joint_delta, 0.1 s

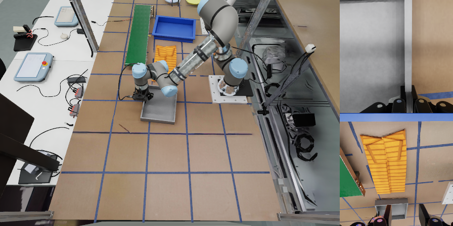R joints 81 -107 112 -90 -53 85, 394 -132 330, 0 62 -79, -100 6 5, 40. L joints -64 -118 -102 -49 90 -59, 597 511 41, 1 0 -100, 100 -9 1, 9. Camera 469 1155 1027, -4 -49 -87, -100 1 4

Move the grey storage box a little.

R500500500500500500499 L500494501501500492491
